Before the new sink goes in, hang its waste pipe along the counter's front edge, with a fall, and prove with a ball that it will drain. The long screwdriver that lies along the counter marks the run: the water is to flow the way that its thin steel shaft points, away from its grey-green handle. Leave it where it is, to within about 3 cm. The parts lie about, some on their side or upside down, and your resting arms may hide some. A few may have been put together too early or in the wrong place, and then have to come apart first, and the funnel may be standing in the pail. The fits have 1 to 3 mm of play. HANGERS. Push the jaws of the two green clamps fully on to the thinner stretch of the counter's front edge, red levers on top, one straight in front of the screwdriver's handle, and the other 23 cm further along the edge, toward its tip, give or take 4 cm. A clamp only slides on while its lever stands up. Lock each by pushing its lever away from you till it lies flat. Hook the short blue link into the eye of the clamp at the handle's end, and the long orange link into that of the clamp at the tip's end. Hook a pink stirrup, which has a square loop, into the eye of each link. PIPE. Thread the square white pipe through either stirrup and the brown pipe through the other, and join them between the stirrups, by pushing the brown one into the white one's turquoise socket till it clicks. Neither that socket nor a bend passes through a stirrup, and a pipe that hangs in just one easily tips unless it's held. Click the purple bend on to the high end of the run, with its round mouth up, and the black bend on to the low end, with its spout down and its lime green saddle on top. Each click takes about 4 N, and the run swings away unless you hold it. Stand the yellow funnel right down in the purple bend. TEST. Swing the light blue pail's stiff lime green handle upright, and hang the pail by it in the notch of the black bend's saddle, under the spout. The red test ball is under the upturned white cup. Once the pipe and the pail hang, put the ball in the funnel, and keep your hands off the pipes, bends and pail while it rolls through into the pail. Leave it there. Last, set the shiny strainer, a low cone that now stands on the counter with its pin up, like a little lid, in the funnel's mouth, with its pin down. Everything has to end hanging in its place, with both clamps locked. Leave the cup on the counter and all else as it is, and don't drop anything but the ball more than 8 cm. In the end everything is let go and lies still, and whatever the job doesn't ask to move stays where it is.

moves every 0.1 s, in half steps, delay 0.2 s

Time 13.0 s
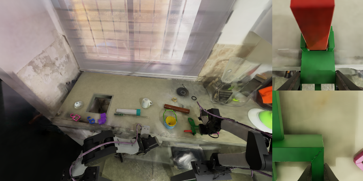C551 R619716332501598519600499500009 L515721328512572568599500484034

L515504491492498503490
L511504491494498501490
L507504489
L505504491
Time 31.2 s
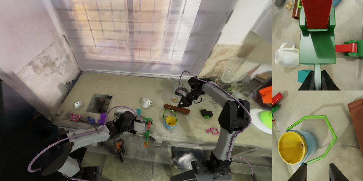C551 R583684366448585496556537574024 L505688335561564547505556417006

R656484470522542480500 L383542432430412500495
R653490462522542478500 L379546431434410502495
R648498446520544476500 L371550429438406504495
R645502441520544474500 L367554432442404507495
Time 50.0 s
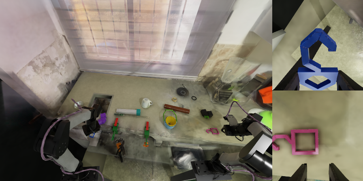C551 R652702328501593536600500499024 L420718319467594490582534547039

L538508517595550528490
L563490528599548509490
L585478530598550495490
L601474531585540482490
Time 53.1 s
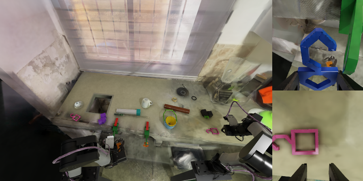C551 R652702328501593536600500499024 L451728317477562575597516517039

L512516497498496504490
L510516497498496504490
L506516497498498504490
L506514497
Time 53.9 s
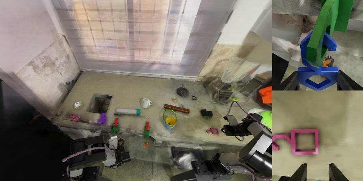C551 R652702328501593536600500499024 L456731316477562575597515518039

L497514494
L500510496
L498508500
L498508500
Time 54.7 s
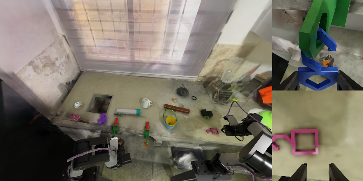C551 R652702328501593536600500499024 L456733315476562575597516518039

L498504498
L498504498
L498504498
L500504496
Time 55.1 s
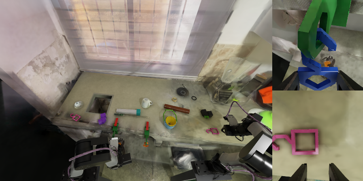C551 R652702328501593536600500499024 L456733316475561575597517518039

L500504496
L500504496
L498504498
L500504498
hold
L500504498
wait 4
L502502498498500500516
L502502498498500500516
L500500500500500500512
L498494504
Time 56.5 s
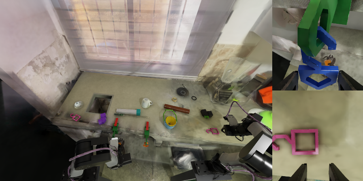C551 R652702328501593536600500499024 L456734315475563573597517518053

L499492506
L499492506
L499492506
L499492506
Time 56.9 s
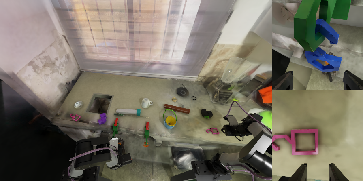C551 R652702328501593536600500499024 L456734314475564573597517518054

L505478488
L511464467
L520444450502498500500
L521428444500494498500
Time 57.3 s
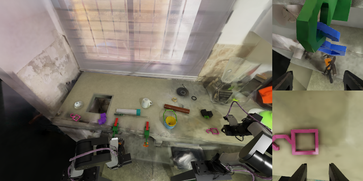C551 R652702328501593536600500499024 L456733313475563574597518517054

L511400483493472489500
L496380520485456485500
L466374563478442480500
L441380582472438480500
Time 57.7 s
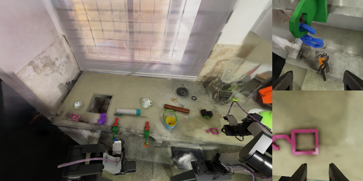C551 R652702328501593536600500499024 L465720310477564573597509523054

L409410585467444485500
L399432583461450488500
L389458578459458486505
L388474576458464482505
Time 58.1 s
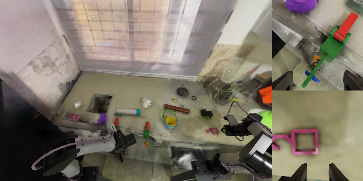C551 R652702328501593536600500499024 L457703326465573559585498553054

L388494570460470476500
L390504570461476471500
L392518566465482469500
L394530566467488467500
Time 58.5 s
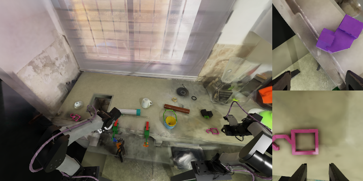C551 R652702328501593536600500499024 L432699342458585531563503577059

L393534560471492465500
L391528562478496462500
L387514560487498463500
L383504557493498463500
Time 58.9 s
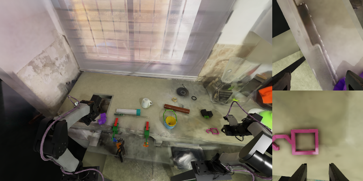C551 R652702328501593536600500499024 L409704351466593510551510585059

L394494544497500466500
L404490531499502470500
L439498518500506476500
L465508515502508482500
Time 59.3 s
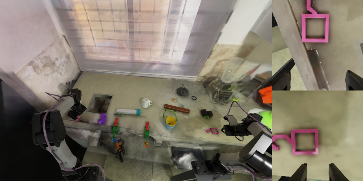C551 R652702328501593536600500499024 L389704358476597505545506589059

L493510511503510486500
L507504511503508488500
L509498513505506489500
L507496513505502491500
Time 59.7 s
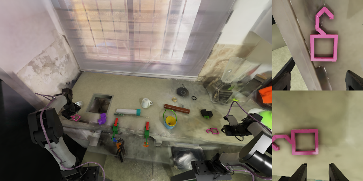C551 R652702328501593536600500499024 L381705358482598504547505588059

L505496514505502491500
L505496512505502491500
L503496510505500493500
L503498506
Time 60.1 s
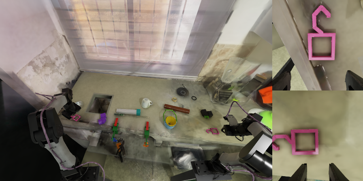C551 R652702328501593536600500499024 L382705359484599505548503587059

L502498504
L500498504
L498498504
L498498502
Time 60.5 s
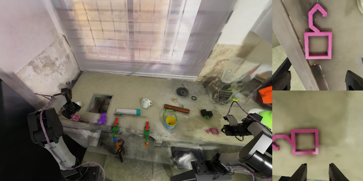C551 R652702328501593536600500499024 L382705360486599506548501587059

hold
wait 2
L494520501500500500516
L490538503498498500516
L486558503498498500509
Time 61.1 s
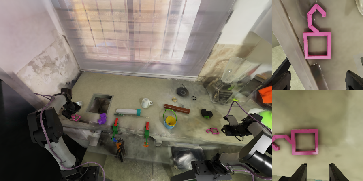C551 R652702328501593536600500499024 L382705360486599506548501587066

L486572501
L490568499
L492556501
L494546503
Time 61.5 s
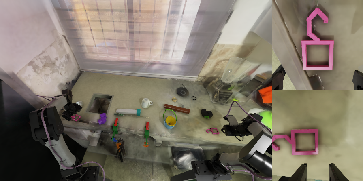C551 R652702328501593536600500499024 L380712361486599505547502588075

L496542500
L498534498
L501526494
L501518494
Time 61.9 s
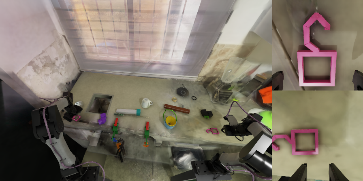C551 R652702328501593536600500499024 L379718362486599506547501588075

L503514492
L503514490
L503514488
L503514490
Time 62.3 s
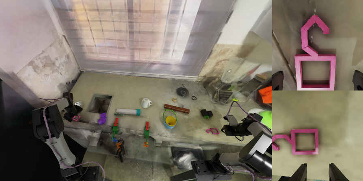C551 R652702328501593536600500499024 L379719362486599507547500588075

L501510494
L500504498
hold
hold
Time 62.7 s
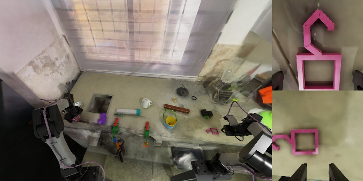C551 R652702328501593536600500499024 L379720361486599506548502588075

hold
L500500498500500500460
L500500498500500500460
L500500500500500500478
L500498500500500500491
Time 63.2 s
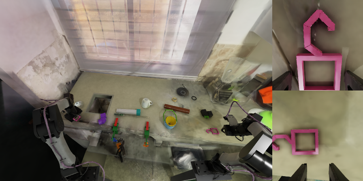C551 R652702328501593536600500499024 L379720361486599506548502588044

L500498500500500500491
L500498500500500500491
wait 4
L502474500
L502450500
L490426477500506496490
L478404458499512490490
L468408415500528478490
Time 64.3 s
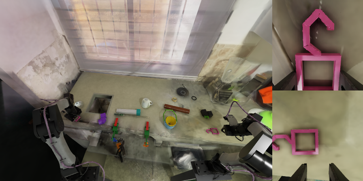C551 R652702328501593536600500499024 L379720360487599504548503588044

L471426380501544468490
L498468364508564457490
L528502361516580452490
L557526394532590455490
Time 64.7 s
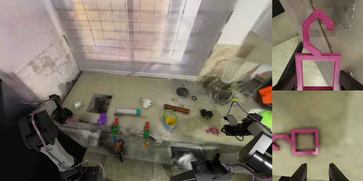C551 R652702328501593536600500499024 L372709346497600505556498583044

L568530426549594459490
L573532463564592470490
L567532488576588479490
L569534506585584490490
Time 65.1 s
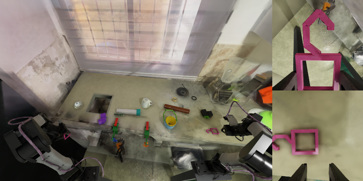C551 R652702328501593536600500499024 L380716321528595509579471554044

L566534518590580498490
L569534528595578505490
L567534534597574509490
L572534536595572511490
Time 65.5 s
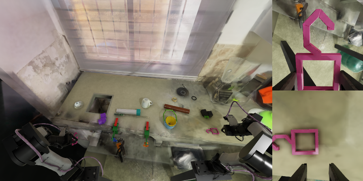C551 R652702328501593536600500499024 L391724316542587524587454515044

L576532535596568513490
L576524539598566517490
L580520541598566519490
L584516545598568521490
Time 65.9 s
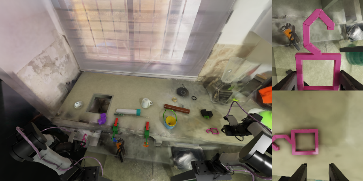C551 R652702328501593536600500499024 L406734316554574541584459464044

L584514545598568521490
L586516544596568517490
L588518544596566513490
L592532558589568510490
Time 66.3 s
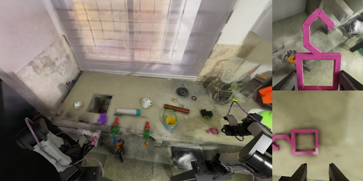C551 R652702328501593536600500499024 L421741317565562545566485426044

L591544572587568506490
L584532581570554502490
L574512582558538499490
L563470556537520493490
